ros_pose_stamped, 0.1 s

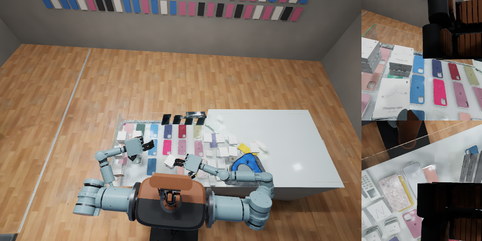R 267 -75 114, -9 -18 -98, -72 -67 19, 137, tips -77 -44 123, -121 -197 99, -97 -212 92, -14 -82 62, 6 -92 53. L 388 276 179, 49 25 -84, 64 -76 15, 115, tips -78 58 117, -104 186 106, -80 199 102, -12 82 61, 8 92 53. Camera -105 -38 1380, 53 3 -85, 8 -100 1
right_pose: {position: {x: 0.2669, y: -0.0751, z: 0.1139}, orientation: {x: 0.914, y: -0.393, z: -0.004, w: 0.102}}
right_gripper: {position: 0.1371}
right_thumb: {thumb_x: -0.0774, thumb_y: -0.0443, thumb_z: 0.1231}
right_index: {index_x: -0.1206, index_y: -0.1967, index_z: 0.0987}
right_middle: {middle_x: -0.0971, middle_y: -0.2119, middle_z: 0.0918}
right_ring: {ring_x: -0.0142, ring_y: -0.0816, ring_z: 0.0616}
right_little: {little_x: 0.0056, little_y: -0.0917, little_z: 0.0528}
left_pose: {position: {x: 0.3882, y: 0.2757, z: 0.1788}, orientation: {x: -0.894, y: -0.347, z: -0.283, w: 0.028}}
left_gripper: {position: 0.1151}
left_thumb: {thumb_x: -0.0779, thumb_y: 0.0575, thumb_z: 0.1174}
left_index: {index_x: -0.1045, index_y: 0.1856, index_z: 0.1060}
left_middle: {middle_x: -0.0802, middle_y: 0.1989, middle_z: 0.1018}
left_ring: {ring_x: -0.0120, ring_y: 0.0823, ring_z: 0.0612}
left_little: {little_x: 0.0082, little_y: 0.0918, little_z: 0.0530}

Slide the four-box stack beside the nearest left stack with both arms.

right_pose: {position: {x: 0.2488, y: -0.1075, z: 0.0929}, orientation: {x: 0.910, y: -0.396, z: -0.005, w: 0.122}}
right_gripper: {position: 0.1450}
right_thumb: {thumb_x: -0.0776, thumb_y: -0.0433, thumb_z: 0.1233}
right_index: {index_x: -0.1229, index_y: -0.2002, index_z: 0.0955}
right_middle: {middle_x: -0.0993, middle_y: -0.2152, middle_z: 0.0883}
right_ring: {ring_x: -0.0142, ring_y: -0.0816, ring_z: 0.0617}
left_pose: {position: {x: 0.3848, y: 0.2283, z: 0.1757}, orientation: {x: -0.883, y: -0.424, z: -0.202, w: 0.025}}
left_gripper: {position: 0.1111}
left_thumb: {thumb_x: -0.0777, thumb_y: 0.0586, thumb_z: 0.1169}
left_index: {index_x: -0.1029, index_y: 0.1827, index_z: 0.1075}
left_middle: {middle_x: -0.0788, middle_y: 0.1960, middle_z: 0.1034}
left_ring: {ring_x: -0.0120, ring_y: 0.0822, ring_z: 0.0610}
left_little: {little_x: 0.0082, little_y: 0.0917, little_z: 0.0528}
